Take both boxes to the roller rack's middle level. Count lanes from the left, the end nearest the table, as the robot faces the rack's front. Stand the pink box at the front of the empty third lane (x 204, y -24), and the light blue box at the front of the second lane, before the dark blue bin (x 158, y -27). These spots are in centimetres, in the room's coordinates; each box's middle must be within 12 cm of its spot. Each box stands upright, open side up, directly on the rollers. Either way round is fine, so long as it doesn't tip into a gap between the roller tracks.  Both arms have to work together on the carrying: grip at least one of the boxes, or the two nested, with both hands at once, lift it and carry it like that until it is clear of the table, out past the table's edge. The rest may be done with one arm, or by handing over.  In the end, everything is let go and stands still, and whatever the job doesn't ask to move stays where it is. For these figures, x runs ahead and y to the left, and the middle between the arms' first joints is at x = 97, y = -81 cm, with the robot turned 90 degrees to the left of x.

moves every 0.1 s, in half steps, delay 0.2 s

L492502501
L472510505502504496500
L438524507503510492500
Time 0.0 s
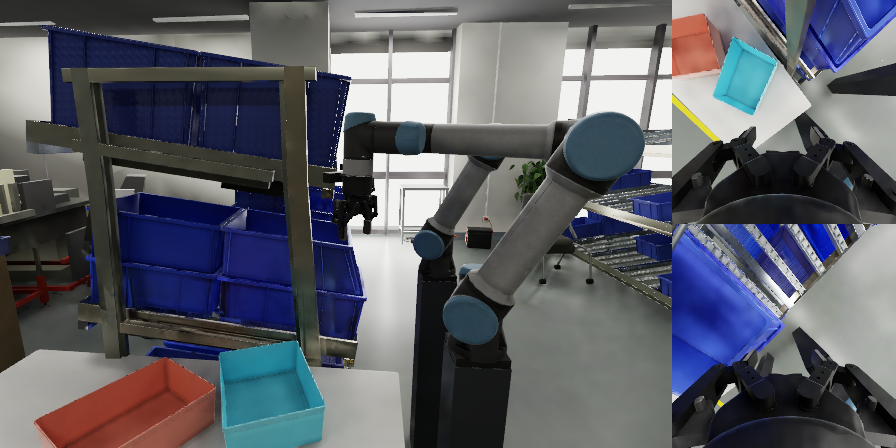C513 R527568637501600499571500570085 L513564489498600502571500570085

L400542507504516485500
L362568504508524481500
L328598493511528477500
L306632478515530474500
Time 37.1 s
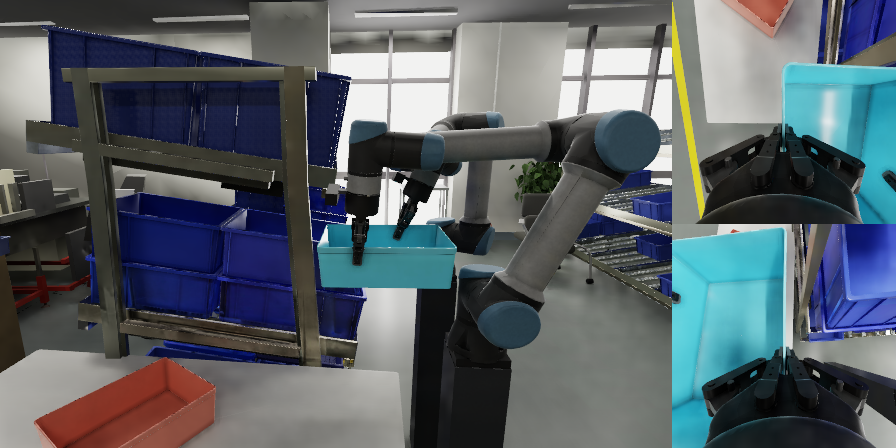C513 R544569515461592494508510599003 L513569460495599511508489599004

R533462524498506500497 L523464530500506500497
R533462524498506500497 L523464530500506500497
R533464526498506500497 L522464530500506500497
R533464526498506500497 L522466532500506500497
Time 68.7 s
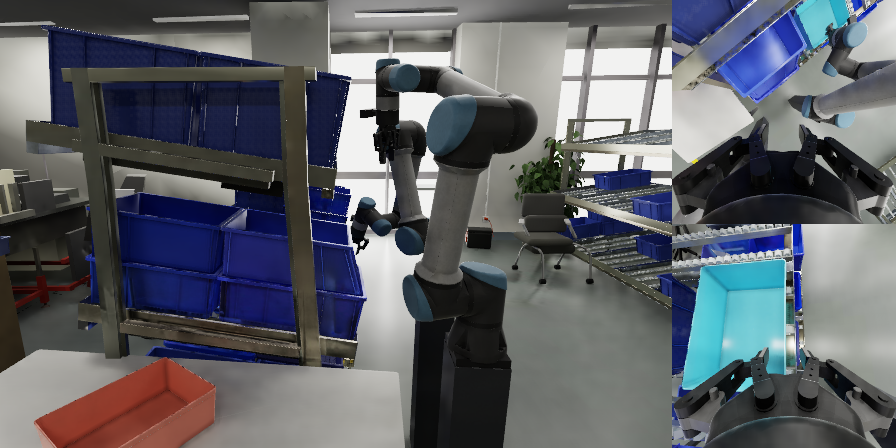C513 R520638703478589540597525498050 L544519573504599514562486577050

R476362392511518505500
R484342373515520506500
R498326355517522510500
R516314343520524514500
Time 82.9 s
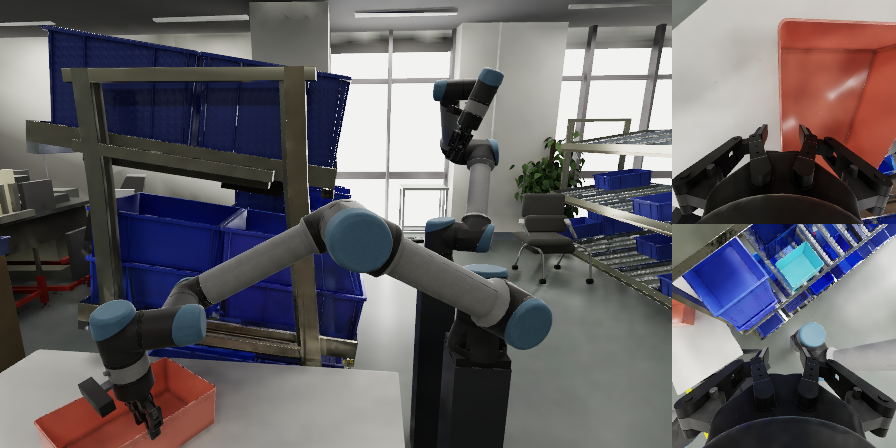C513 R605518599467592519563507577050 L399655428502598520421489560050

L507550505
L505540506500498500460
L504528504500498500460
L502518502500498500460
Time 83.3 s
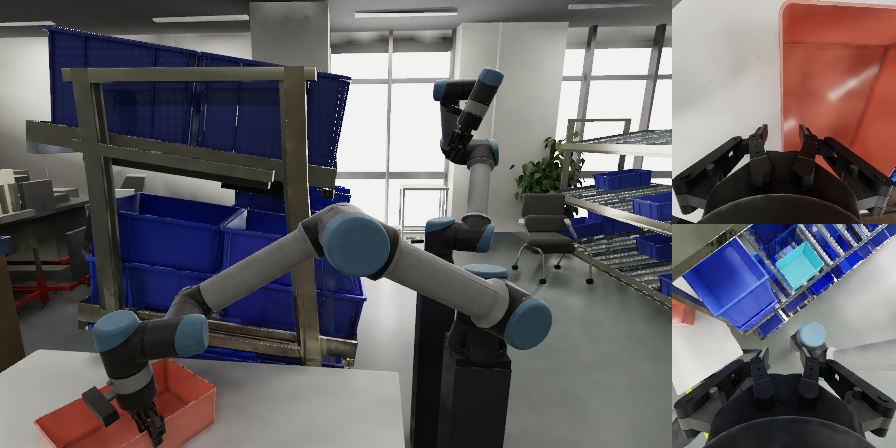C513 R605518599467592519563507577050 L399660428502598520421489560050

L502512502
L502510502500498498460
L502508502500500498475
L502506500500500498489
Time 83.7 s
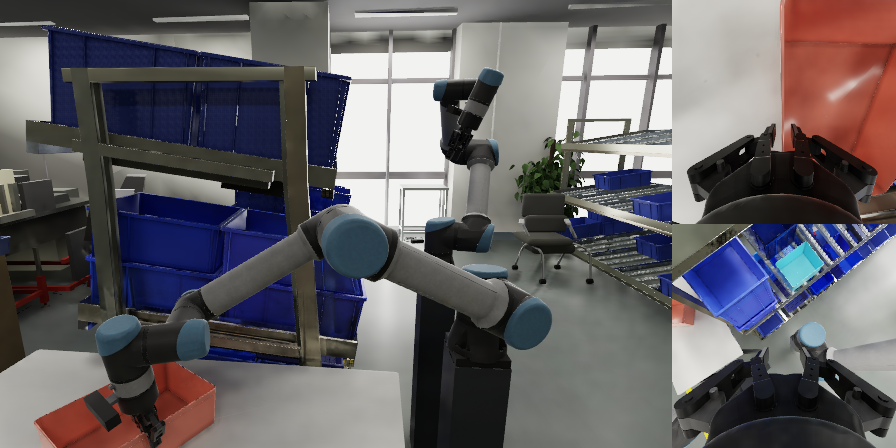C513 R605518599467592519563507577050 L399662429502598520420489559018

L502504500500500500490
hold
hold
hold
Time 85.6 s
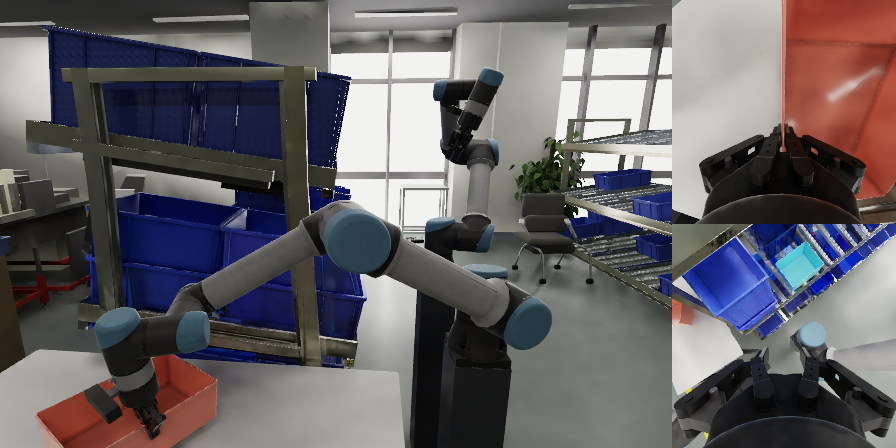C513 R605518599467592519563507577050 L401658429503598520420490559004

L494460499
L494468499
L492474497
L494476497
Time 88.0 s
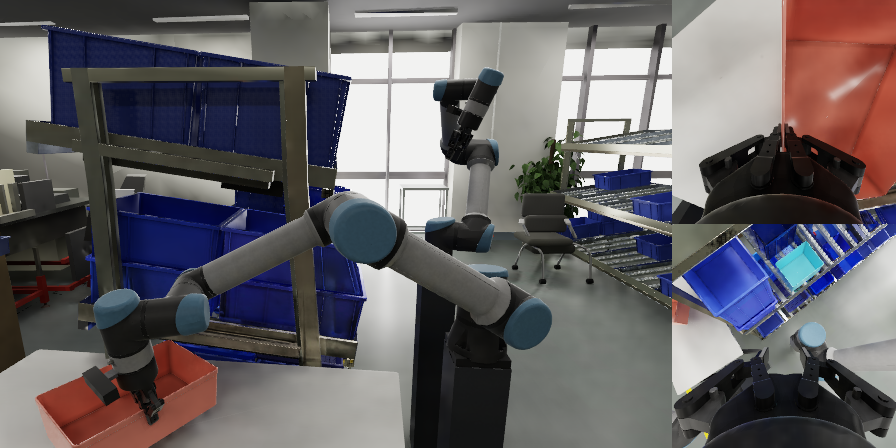C513 R605518599467592519563507577050 L401648429503598520422490562004

L638286567494582501496
L617328555494566501496
L641320556496574498496
L668316559496580498496
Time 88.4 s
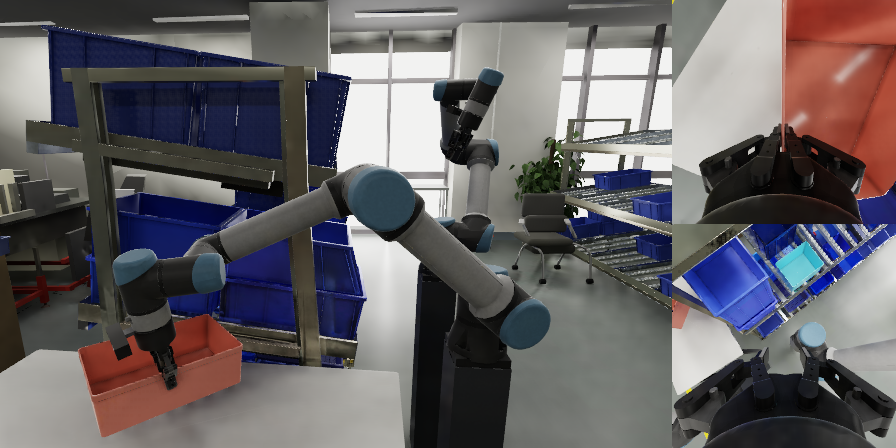C513 R605518599467592519563507577050 L412629435507598516441491580004

L640354546496566498496
L671344549498576498496
L699344550498584496496
L664376540498568496496
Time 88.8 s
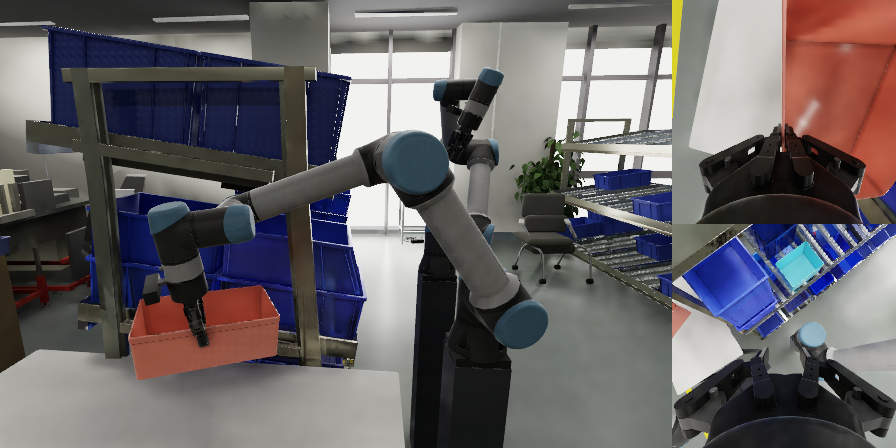C513 R605518599467592519563507577050 L430608442512599512467493594004

L692374539499576494496
L709382535499580494496
L731388532501586492496
L688416523501570494496
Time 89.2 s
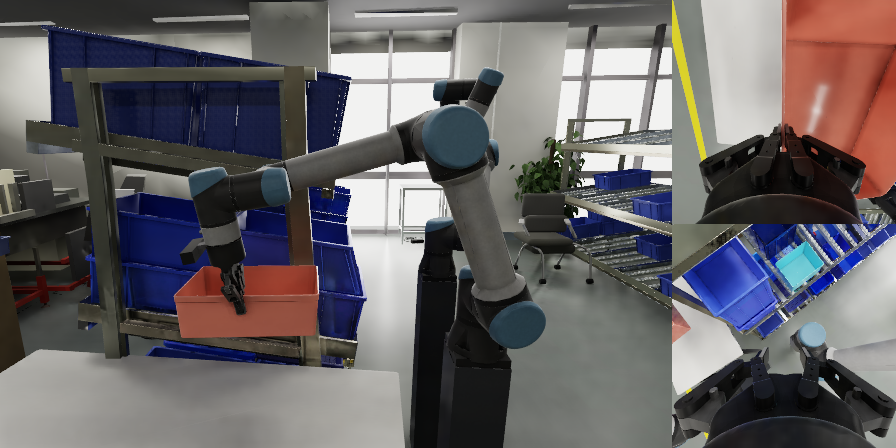C513 R605518599467592519563507577050 L451592447517598506497494600004

L687428519501568492496
L679442514501564492496
L672452511501562492496
L654462507501556492496
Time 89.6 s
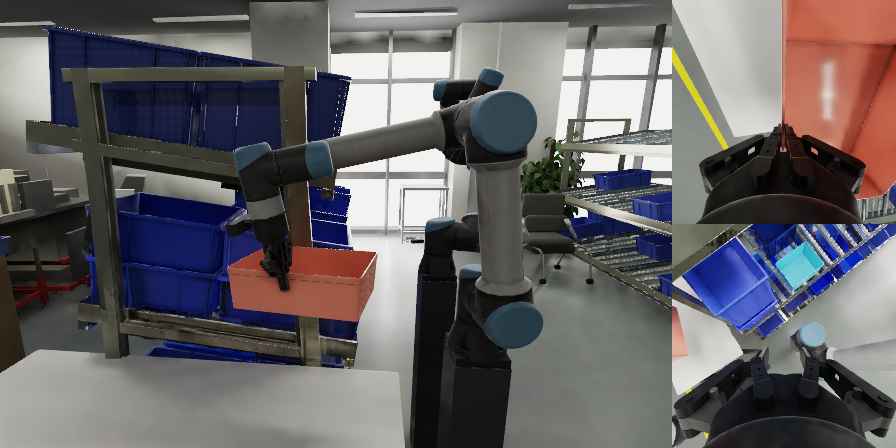C513 R605518599467592519563507577050 L475581450521598501528493596004

L619474505501542494496
L579484503500528496496
L547492503500516498496
L526496501500508500496
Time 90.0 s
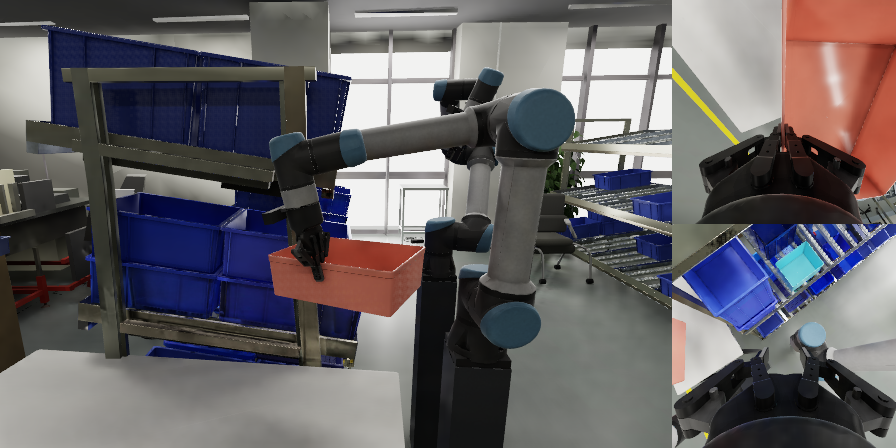C513 R605518599467592519563507577050 L493576451523597497549491587004

L514498500
L508498501
L504498502
hold
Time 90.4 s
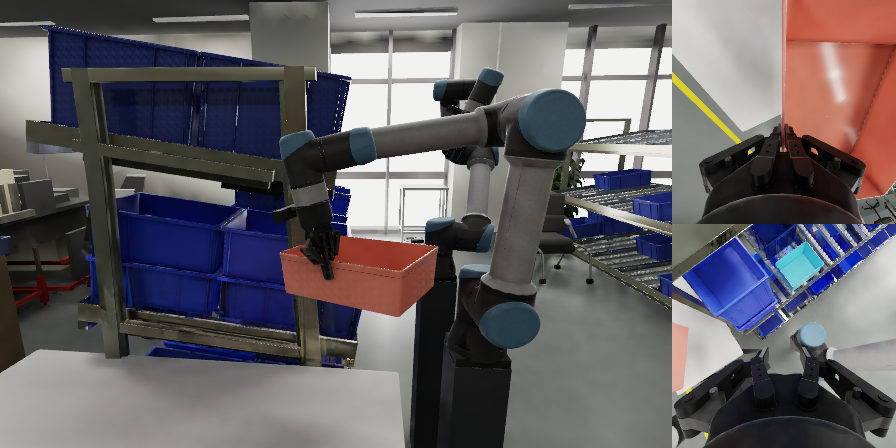C513 R605518599467592519563507577050 L497575451524597496553491584004

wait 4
L501496510500502498496
L507482543500506500496
L520460590500514500496
L540436640498522502496
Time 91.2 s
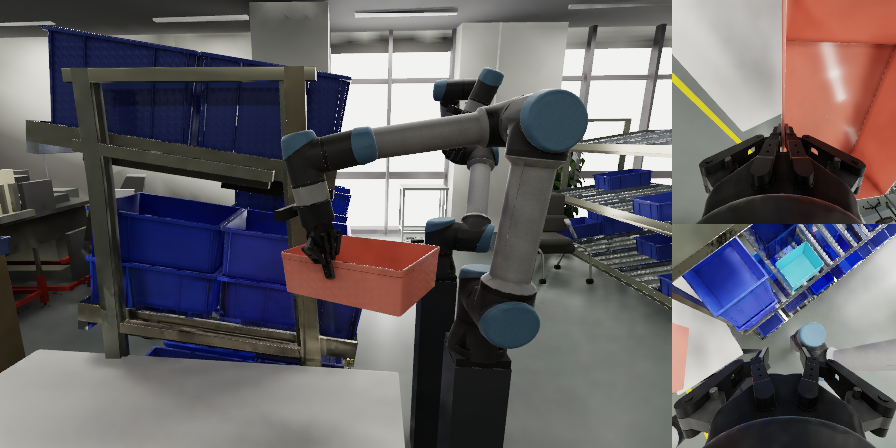C513 R605518599467592519563507577050 L498575451524597496554491584004

L567414684498530502496
L600400708498536502496
L587420665500530502496
L613418662500532502496
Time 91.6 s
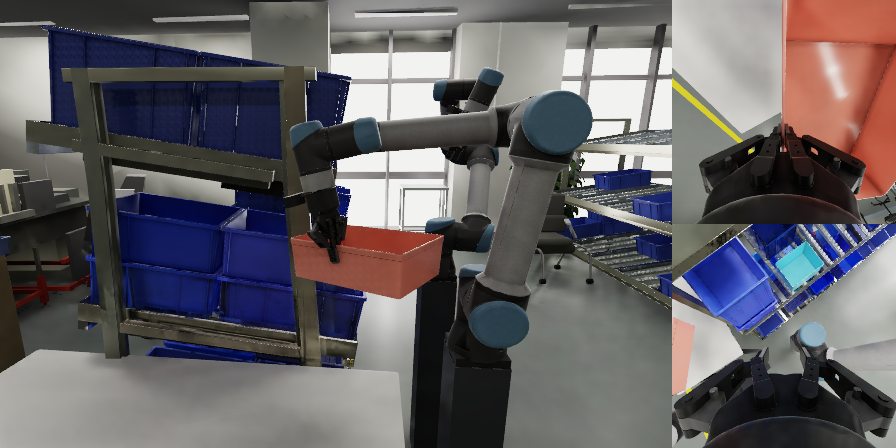C513 R605518599467592519563507577050 L502568466523597493560492579004

L634420652500534502496
L657418643500538502496
L669422624500540502496
L666430596500538502496
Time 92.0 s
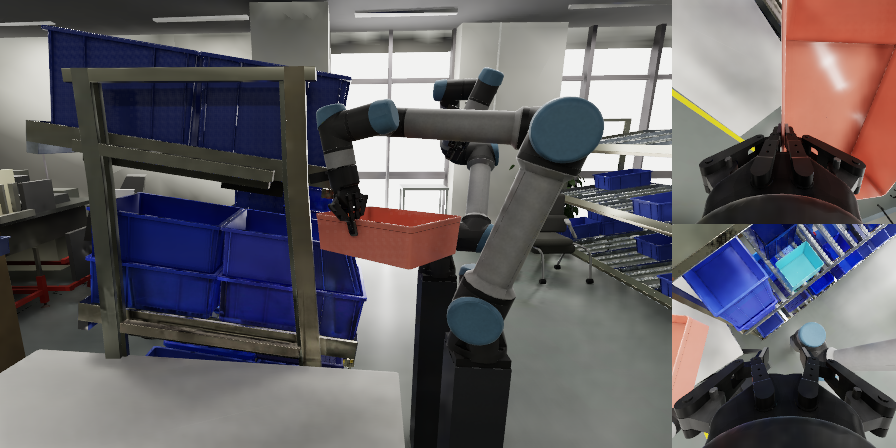C513 R605518599467592519563507577050 L515558487521597490571492570004

L644444564500532500496
L609460540500524500496
L573476522500516500496
L542486511500508500496
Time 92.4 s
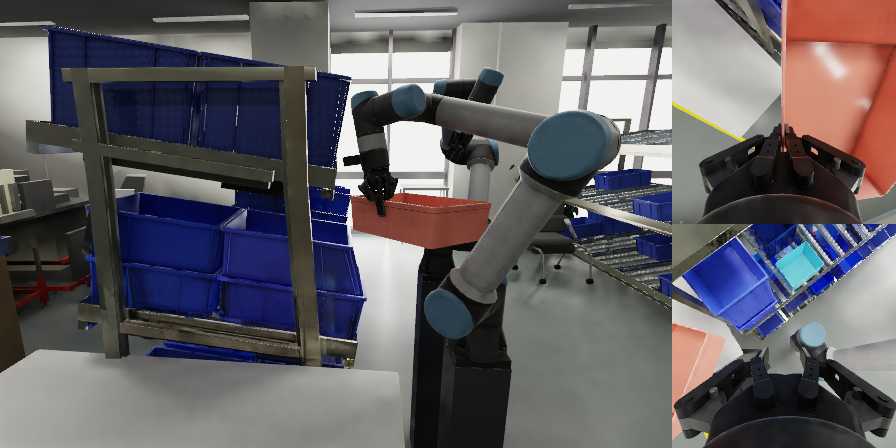C513 R605518599467592519563507577050 L534549500518597487581493558004

L521494506
L510498503
L504500502
hold
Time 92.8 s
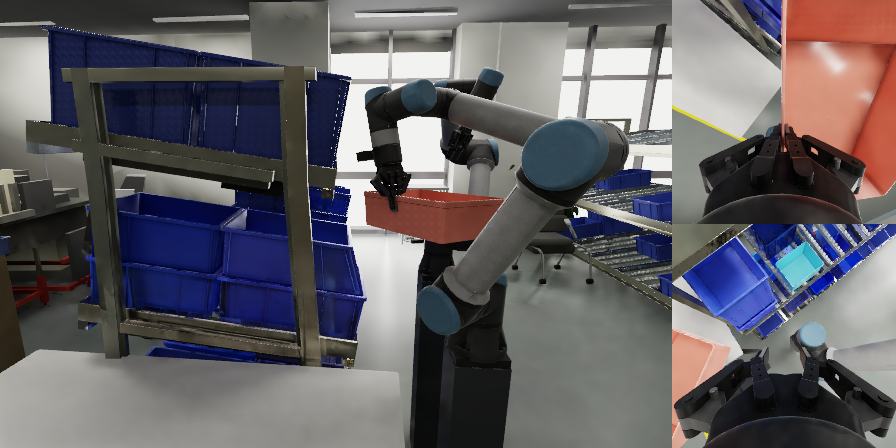C513 R605518599467592519563507577050 L541546502517598486584493553004

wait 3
L499498510
L496492537502494500496
L493484579504488502496
L493474630506480501496
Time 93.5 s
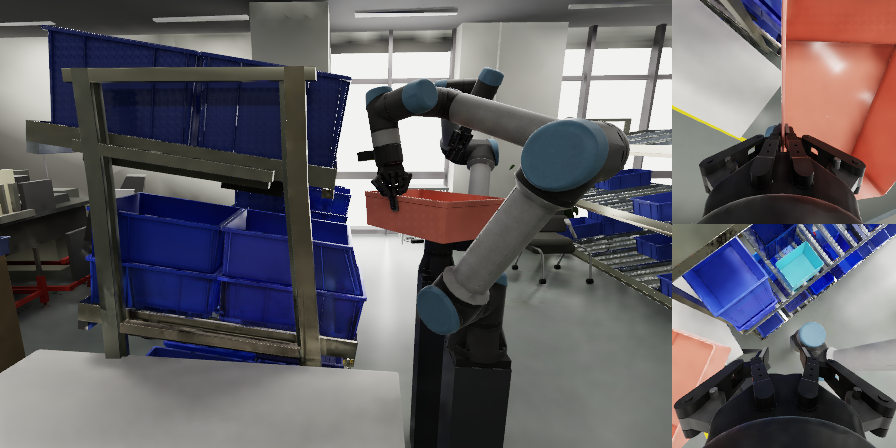C513 R605518599467592519563507577050 L541547502517597486584493554004

L498464677508474501496
L509458718508468501496
L526456747508466499496
L526464696506472499496
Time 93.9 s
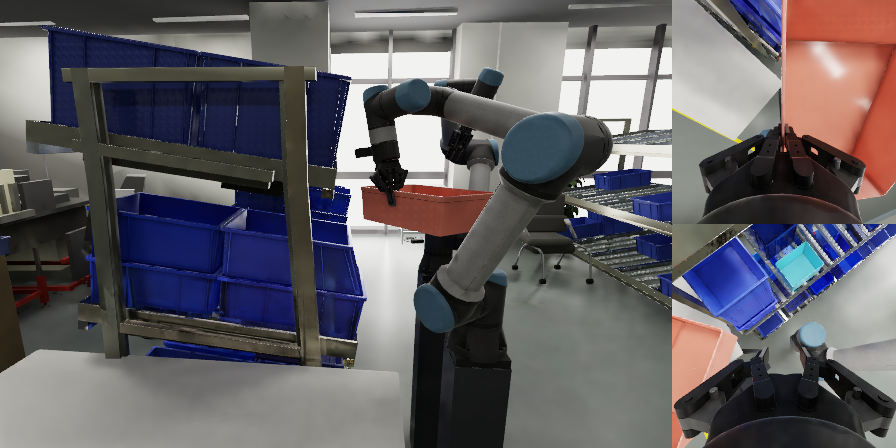C513 R605518599467592519563507577050 L541544515518598489580492559004

L543466702506472497496
L557470699506474495496
L569472697505474493496
L571474681505476493496
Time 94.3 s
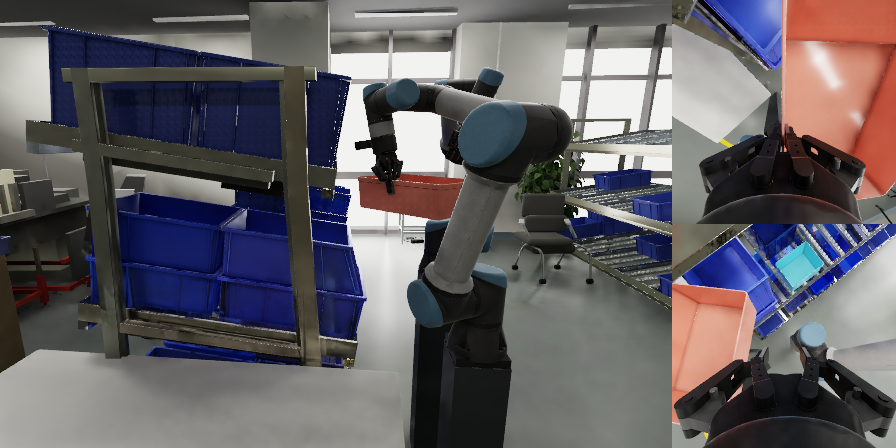C513 R605518599467592519563507577050 L544540541520598493572490569004

L561480644504480496496
L543486598504486496496
L527490559502492498496
L514494533
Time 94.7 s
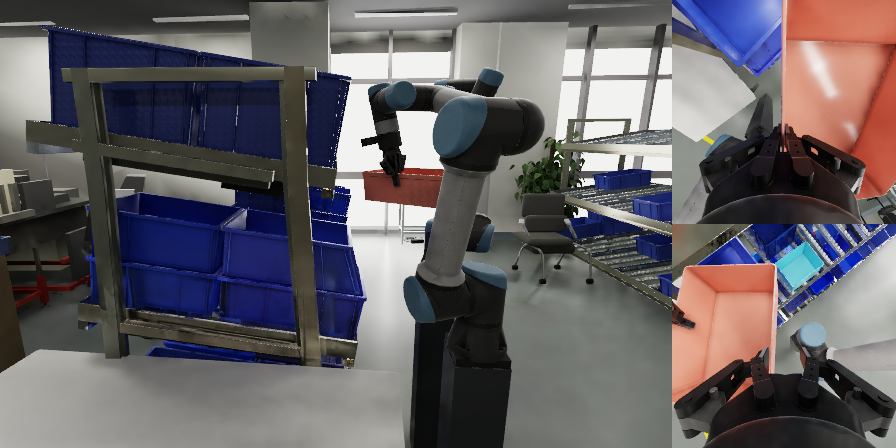C513 R605518599467592519563507577050 L552537562523597497564488576004

L506494517
L501496510
L499496508
L499496506
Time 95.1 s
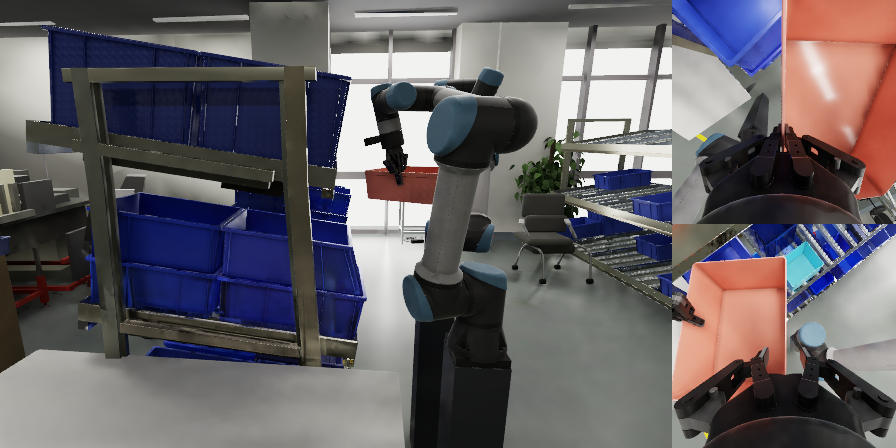C513 R605518599467592519563507577050 L554537567523597498562487577004

L498498504
hold
hold
hold
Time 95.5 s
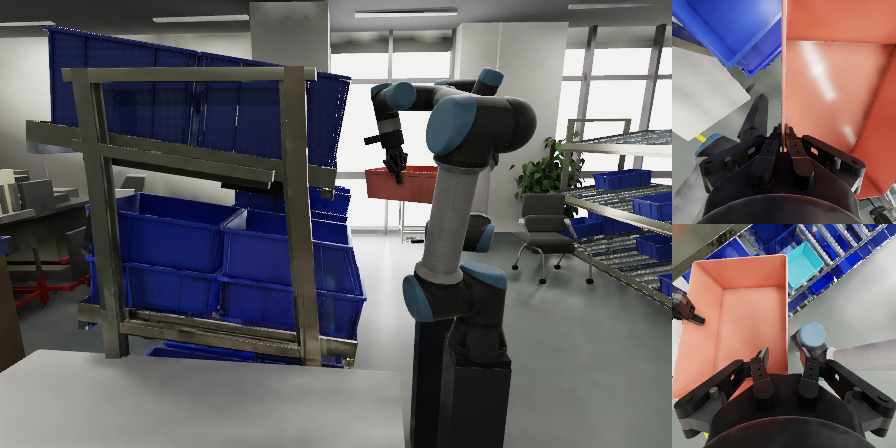C513 R605518599467592519563507577050 L554536568523597498562487577004

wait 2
R496510504
R493522507
R491532509
R489538509
R487540510
R487538510
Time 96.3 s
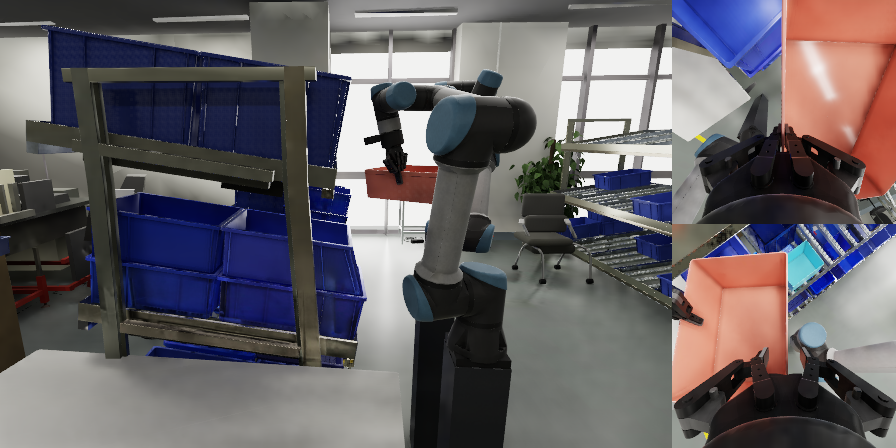C513 R605520600467593519563507577050 L554536568523597498562486577004

R489534509
R489530509
R491528509
R491526507
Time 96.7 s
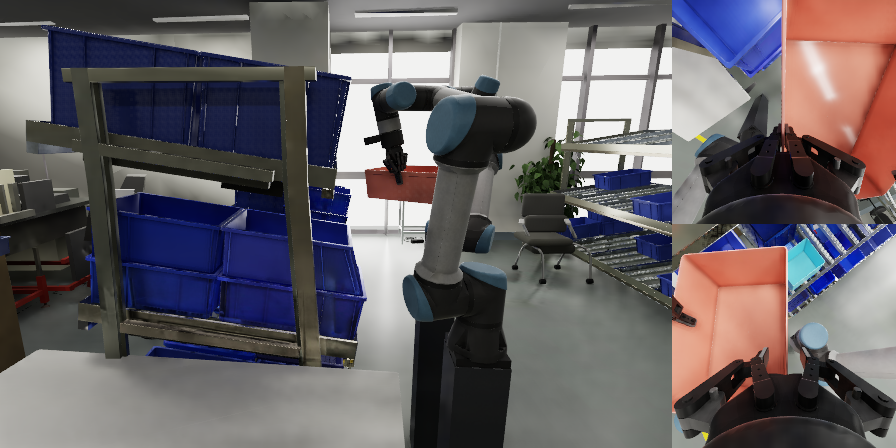C513 R603525601467593519563507577050 L554536568523597498562486577004

R493524507
R493522507
R493520507
R493520505
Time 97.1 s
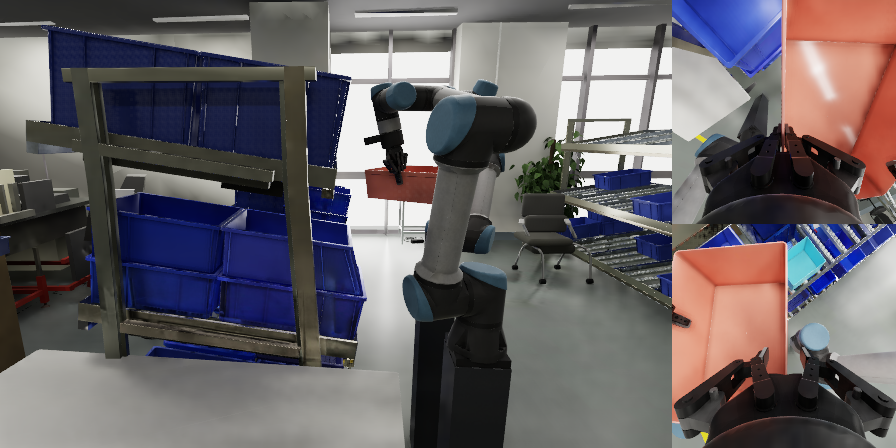C513 R603528602467593519563507577050 L554536568523597498562486577004

R494518505
R494516505
R494514505
R494512505
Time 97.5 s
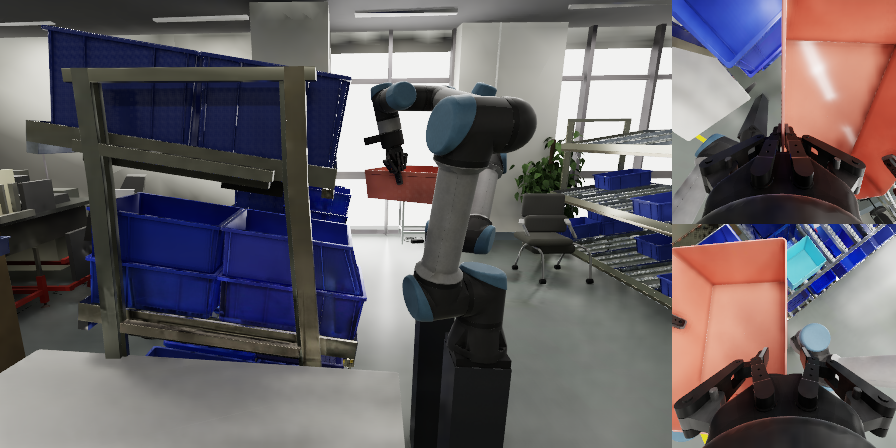C513 R602530602467593519563507577050 L554536568523597498562487577004

R494512505
R496510504
R496510502
R496510502
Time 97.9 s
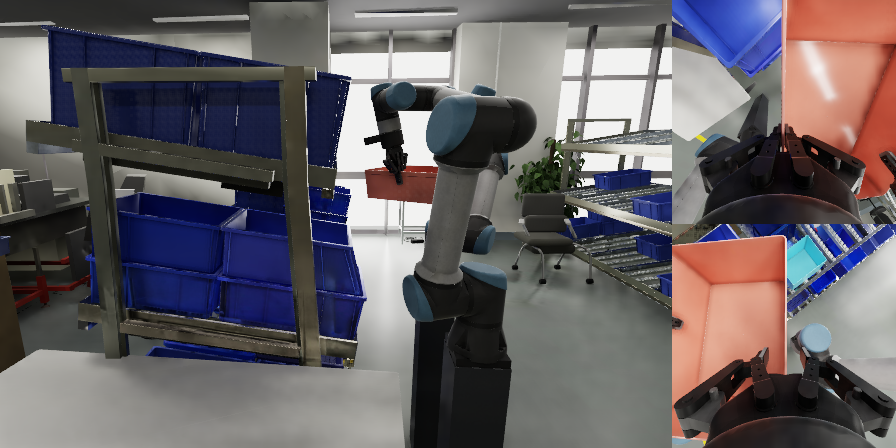C513 R601531603467593519563507577050 L554536568523597498562487577004

R496510502
R496510502
R496510504
R496510504
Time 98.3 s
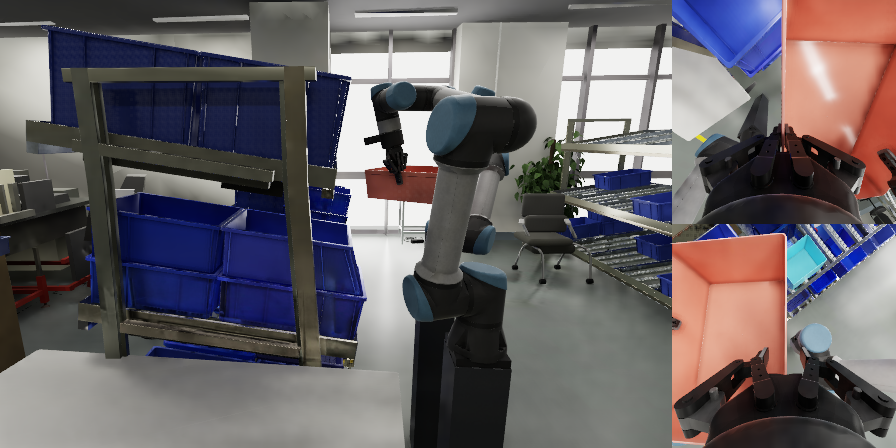C513 R601532603467593519563507577050 L554536568523597498562487577004

R496510504
R496510502
R496508502
R498506502500500502460
